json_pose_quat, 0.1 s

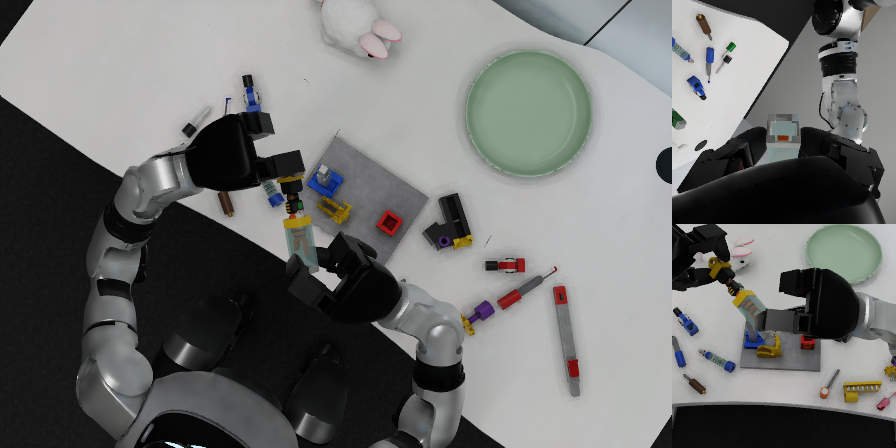R 258 31 294, 15 91 -38, -52 40 75, 23, tips -10 59 134, -11 91 131, -47 33 64. L 344 98 311, 41 -57 -71, 34 -62 70, 19, tips 4 69 123, 7 95 130, 44 39 55. Camera 242 -26 1392, 6 4 -100, 50 -87 0
{"right": {"position": [0.258, 0.031, 0.294], "rotation": [0.210, -0.188, 0.810, 0.515], "gripper": 0.023, "thumb": [-0.010, 0.059, 0.134], "index": [-0.011, 0.091, 0.131], "middle": [-0.047, 0.033, 0.064]}, "left": {"position": [0.344, 0.098, 0.311], "rotation": [0.358, 0.891, 0.245, 0.130], "gripper": 0.019, "thumb": [0.004, 0.069, 0.123], "index": [0.007, 0.095, 0.130], "middle": [0.044, 0.039, 0.055]}}

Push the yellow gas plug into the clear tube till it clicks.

{"right": {"gripper": 0.000, "index": [-0.011, 0.091, 0.132]}, "left": {"position": [0.339, 0.094, 0.307], "rotation": [0.355, 0.892, 0.249, 0.131], "gripper": 0.000}}
